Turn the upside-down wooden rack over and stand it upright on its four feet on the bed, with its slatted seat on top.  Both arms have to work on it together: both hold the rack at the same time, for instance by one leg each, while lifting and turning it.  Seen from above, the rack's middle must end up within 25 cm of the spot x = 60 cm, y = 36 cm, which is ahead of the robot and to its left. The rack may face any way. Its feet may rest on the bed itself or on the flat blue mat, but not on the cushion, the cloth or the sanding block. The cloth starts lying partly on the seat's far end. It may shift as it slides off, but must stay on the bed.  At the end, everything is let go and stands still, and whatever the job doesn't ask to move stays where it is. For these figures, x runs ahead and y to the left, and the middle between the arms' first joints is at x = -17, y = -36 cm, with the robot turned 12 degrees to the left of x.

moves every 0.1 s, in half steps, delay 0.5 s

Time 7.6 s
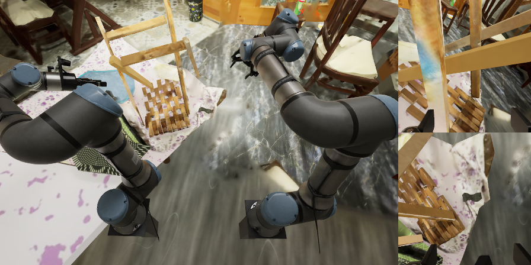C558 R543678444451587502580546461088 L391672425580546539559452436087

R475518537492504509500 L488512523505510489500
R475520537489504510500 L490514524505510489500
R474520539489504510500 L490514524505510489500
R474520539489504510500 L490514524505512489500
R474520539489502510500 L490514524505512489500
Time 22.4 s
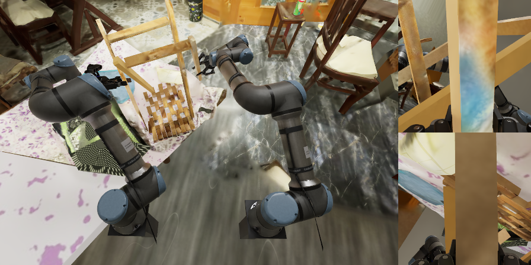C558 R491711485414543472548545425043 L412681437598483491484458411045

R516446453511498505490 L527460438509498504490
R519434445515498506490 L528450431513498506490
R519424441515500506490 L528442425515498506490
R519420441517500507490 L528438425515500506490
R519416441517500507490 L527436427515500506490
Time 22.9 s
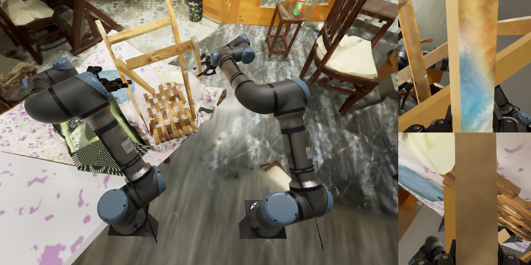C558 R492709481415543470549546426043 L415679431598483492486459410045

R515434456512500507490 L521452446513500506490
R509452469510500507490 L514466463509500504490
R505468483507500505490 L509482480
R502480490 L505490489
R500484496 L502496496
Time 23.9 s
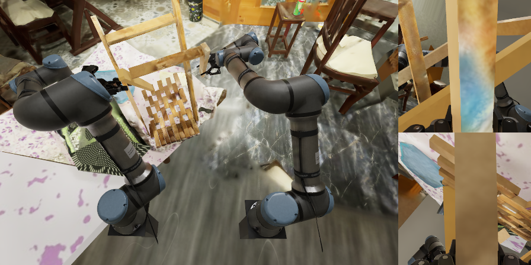C558 R497695469413542474547556432043 L421666415599489492488468406045

R490400524523496503490 L502440494520496504490
R487392529528494506490 L502440494526494505490
R487396529530494506490 L502448494526494505490
R486414527528494506490 L504464495526494505490
R488428523526494505490 L503476497524494506490
R489436521524494504490 L503482497522494505490
R489442521524496504490 L503486499522496505490
R490452518520496504490 L503490499518496504490
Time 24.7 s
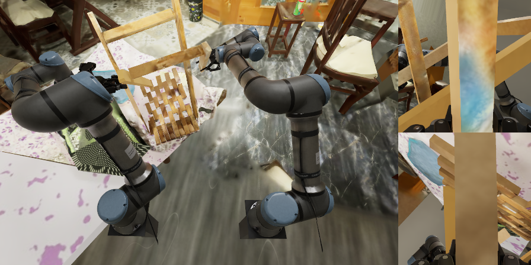C558 R496687471413542476547561436043 L421662415599491492490474404045

R488456517520496504490 L502492501518496504490
R488456519522496505490 L503494499518496504490
R488454519522494505490 L503496499520494504490
R485452520524494506490 L503498499522494505490
R485450520524494506490 L503498499523494503490
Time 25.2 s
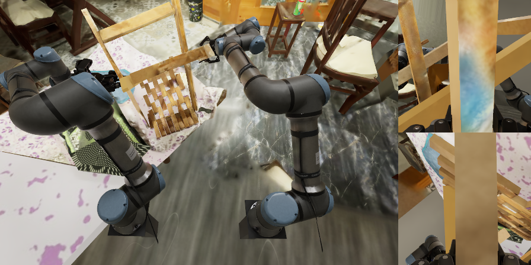C558 R495677475412543479547569446043 L421658414600494494493486401045

R486454518524494506490 L502498501523494503490
R485454520524494506490 L501500503523494503490
R485454520524494504490 L501502503523494503490
R483454519526494505490 L501504503524494504490
R483452519526494505490 L501506503524494504490
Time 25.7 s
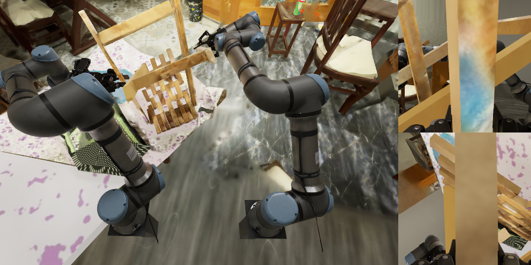C558 R493672477412543482547576454043 L422657413600497495495496400045

R483452519528494506490 L501506503526494505490
R485460513523496503490 L501506503520494504490
R485458513523496503490 L500506504521494502490
R485458513524496504490 L499508506523494503490
R483456514526494505490 L499510508524494504490
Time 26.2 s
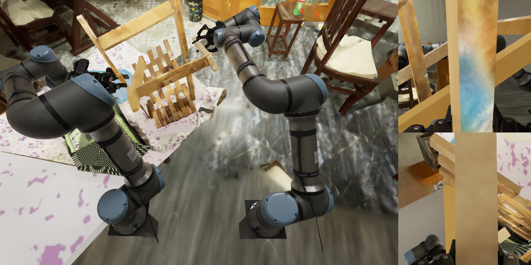C558 R492665480411543484546582465043 L422657413600499498498508400045

R483452514526494505490 L499512508526494505490
R481452514528494506490 L498512510527494503490
R481450514529494504490 L496514509527494503490
R480450511529494504490 L495516511527494503490
R478450510529494504490 L494516513527494503490
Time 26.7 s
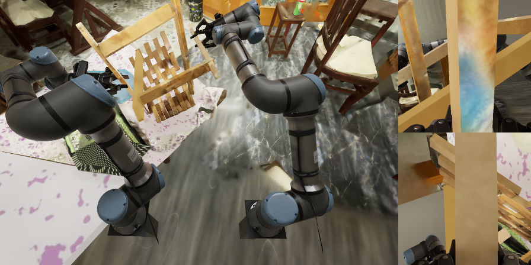C558 R490659483411543488545586476043 L422658413600501500500520402045

R478450510530494502490 L494518513527494503490
R479452508529494504490 L494516515527494503490
R477452507530494502490 L493518517528496501490
R478452506530494502490 L490520518528496501490
R476452505530494502490 L490522518530496502490
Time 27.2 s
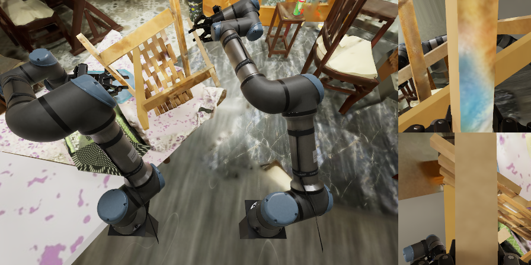C558 R488653485410543491544589489043 L421660414600503503502533406045

R474452504531494503490 L489524519530496502490
R477454503529496504490 L489522519528496501490
R475454502530496502490 L489522521528496501490
R474454500530496502490 L488522523528494501490
R473450497530496502490 L485524524529494499490
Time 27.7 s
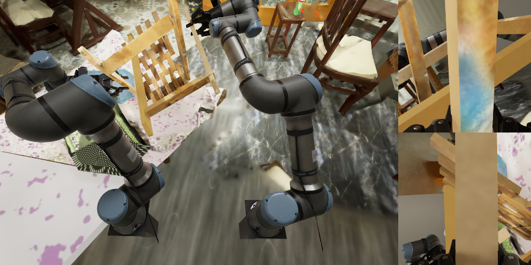C558 R485646487410543495543590504043 L420663416600504506504546411045

R472444494532494501490 L484524526529494499490
R475448493528494501490 L485524524526496500490
R473448493530494502490 L484524526526496500490
R474448491530494502490 L483522530528496501490
R472446490530494500490 L482522531530496500490
